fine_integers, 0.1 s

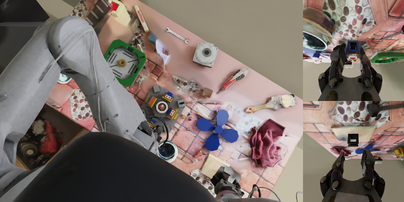R 247 -252 87, 41 2 -91, -5 100 -1, 52. L 243 48 65, 26 2 -97, -6 100 0, 36. Camera 198 8 1078, 13 8 -99, 54 -84 0
24698,-25162,8656,-765,27231,81,5240,24295,4828,6548,-855,28784,132,3635

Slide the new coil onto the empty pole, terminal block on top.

24715,-25143,8668,-745,27246,92,5292,24185,4794,5722,-718,28804,111,0
